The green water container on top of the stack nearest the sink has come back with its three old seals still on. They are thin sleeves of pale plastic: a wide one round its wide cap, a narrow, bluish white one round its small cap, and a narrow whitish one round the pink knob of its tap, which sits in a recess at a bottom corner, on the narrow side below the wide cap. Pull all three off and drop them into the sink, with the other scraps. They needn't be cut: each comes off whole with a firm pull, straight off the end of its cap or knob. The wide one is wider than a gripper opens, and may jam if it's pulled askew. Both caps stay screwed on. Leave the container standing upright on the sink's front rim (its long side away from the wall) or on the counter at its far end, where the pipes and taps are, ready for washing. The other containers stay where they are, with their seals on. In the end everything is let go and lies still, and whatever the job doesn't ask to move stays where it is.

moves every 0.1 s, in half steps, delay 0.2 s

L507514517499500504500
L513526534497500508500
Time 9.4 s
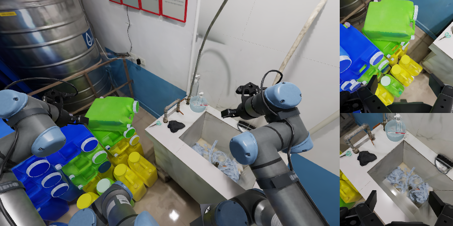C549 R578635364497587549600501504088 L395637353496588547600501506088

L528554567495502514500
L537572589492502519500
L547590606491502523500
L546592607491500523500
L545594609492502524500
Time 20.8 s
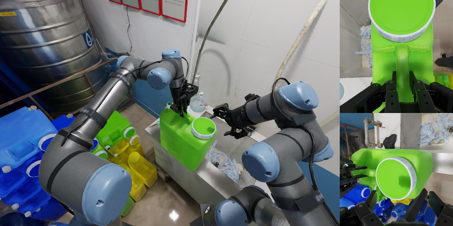C549 R553628344463587534564550442088 L521645374523595481432502427024

hold
L498504499
hold
hold
hold
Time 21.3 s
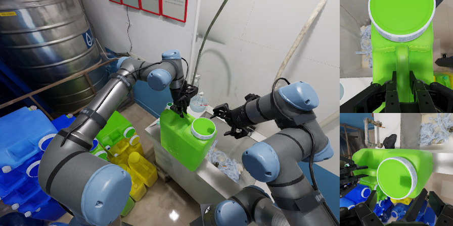C549 R553628344463587534564550442088 L521646374523595482432503427024

hold
R496516505 L500504500
R491532509 L501506498
R486550512 L501506498
R482556514 L500504497
R483562517
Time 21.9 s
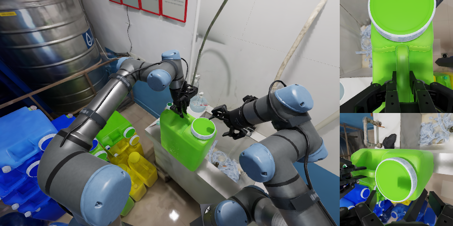C549 R552633346463587534564550442088 L521646374524595482432503427024

R483562517
R484548516
R483536513
R485518514
R485510514
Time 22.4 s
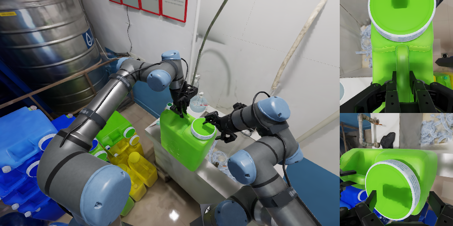C549 R548645349463586534564550442088 L521646374524595482432503427024

R488496513
R490488510
R494480505
R496476502
R497472500
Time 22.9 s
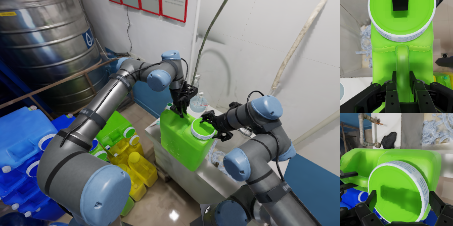C549 R546645352464587534564550442088 L521646374524595482432503427024

R496472502 L501504498
R496470502 L501504498
R499472502 L501504498
R499472502
R499470502
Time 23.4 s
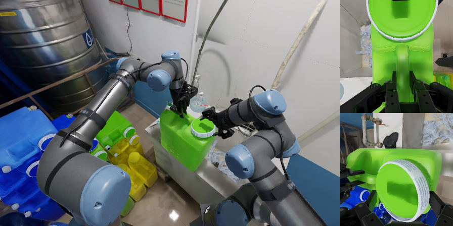C549 R545639351464587534564550442088 L521646374524595482432503427024

R504482498495500494485 L501504498
R511498491486500485485
R514506488481500482471
R511504488481500482484
R513504489482500480472
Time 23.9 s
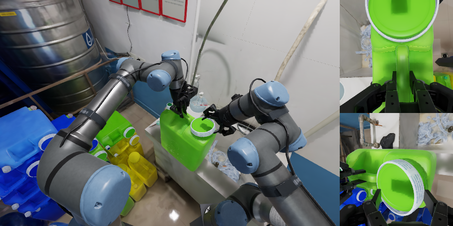C549 R547636350470591528568541439072 L521646374524595482432503427024

R510504490482500480484
R513504489481500479471
R511504491481500482484
R513504489482500480471
R510502490482500480484
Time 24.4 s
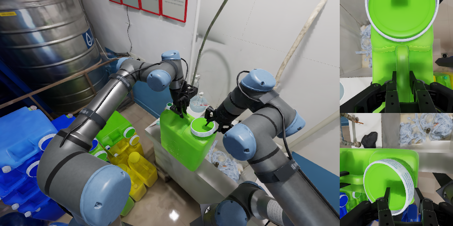C549 R550637347485598513573520434031 L521646374523596482432503427024

R513502489488500486471
R510502493495500496484
R505494496500500500486
R495484504500500500493
R494484505
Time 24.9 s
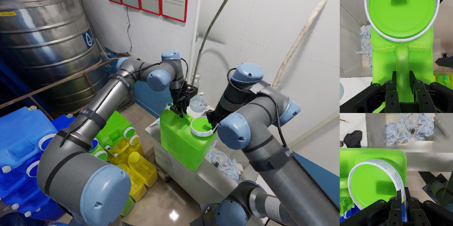C549 R553638345494600506574509433002 L521646374524595482432503427024

R498494503
hold
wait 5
R508486506
R517472510
R543474533500494500498
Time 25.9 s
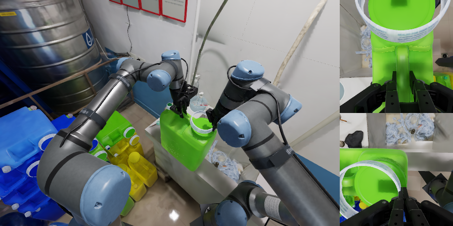C549 R553635346494600506574508433002 L521646374524595482432503427024

R561486552500488500498
R588504580500480500498
R597514595502478501498
R609524606500476500498
R607524604500476500498
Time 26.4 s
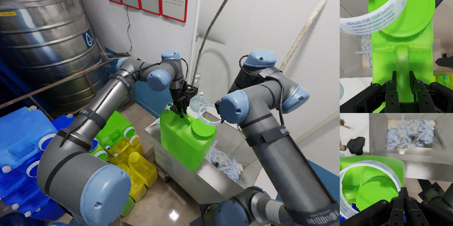C549 R568633359493600505580509441002 L521646374524595482432503427024

R607530602502472501498
R605536600503470502498
R598560593510462503498
R590578587515454503498
R566610562524442508498
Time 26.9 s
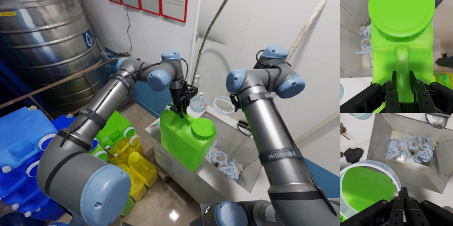C549 R592641383491599506592511462002 L521646374524595482432503427024

R546628546526436511498
R526636526531436512498
R520630520529440511498
R515612513526448509498
R513598512521456508498
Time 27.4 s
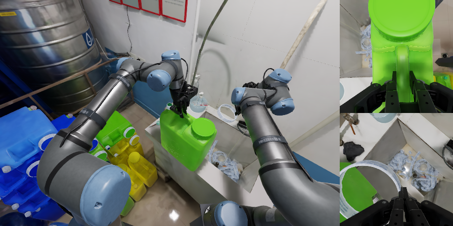C549 R603669393477595520597521512002 L521646374524595482432503427024

R509570509517468507518
R506554505513476507518
R503532502505488504533
R502526501502494501521
R500512500500500500515
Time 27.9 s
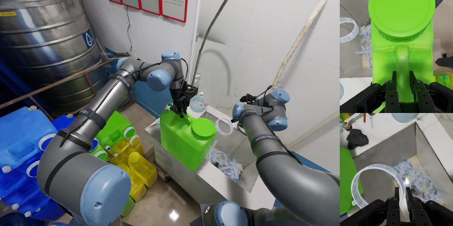C549 R605684395466591525589523539019 L521646374524595482432503427024

R501508498
hold
hold
hold
hold
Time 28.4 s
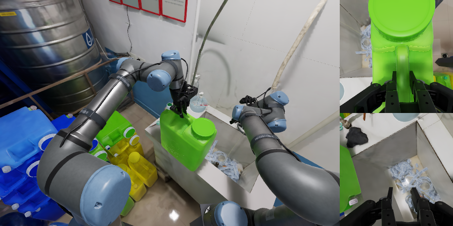C549 R605686396466591525589523539035 L521646374524595482432503427024

hold
hold
R490514483504498505500
R480528466508494513500
R467552437517490524500
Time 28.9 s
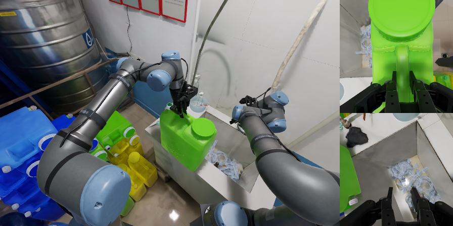C549 R605687395466591525589523539035 L521646374524595482432503427024

R458564421524488532500
R450578405528488537507
R448580401528486540507
R448584398528486540509
R448584398528486540500
